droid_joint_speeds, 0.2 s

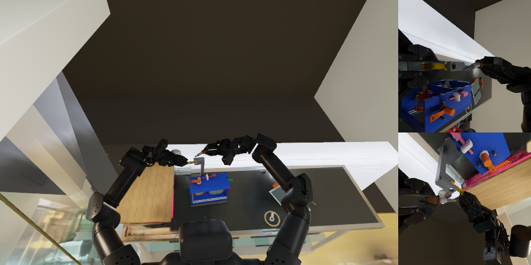R joints -90 -41 80 -67 -5 -36 47, 610 -56 284, 32 74 -58, 37 47 80, 17. L joints -68 39 -56 -75 39 23 -63, 588 65 210, 11 -87 -49, -99 -12 -1, 14. Camera -85 24 1179, 68 -4 -73, -3 -100 2

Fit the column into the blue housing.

[-0.50, 0.33, 0.16, 0.07, 0.64, -0.26, 0.35, 1.00, 0.00, 0.00, 0.01, 0.00, 0.00, 0.00, 0.00, 1.00]
